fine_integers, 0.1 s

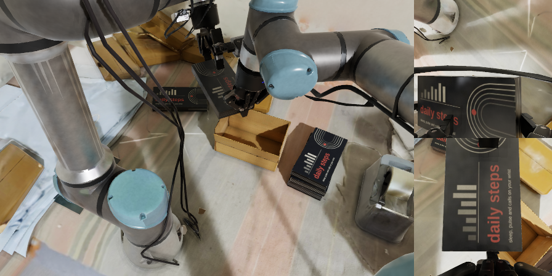R 330 301 230, 11 18 -98, 91 -41 3, 1. L 396 463 250, -17 -45 -87, 38 79 -48, 88. Camera -117 -1 702, 49 47 -73, 69 -72 0
32994,30120,22957,-25540,-16506,-2937,71,39599,46291,24950,-6392,-29005,7612,8760

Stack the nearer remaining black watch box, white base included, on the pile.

32143,29321,23106,-26007,-14732,-4067,0,40342,44351,24932,-7968,-28171,7637,8719
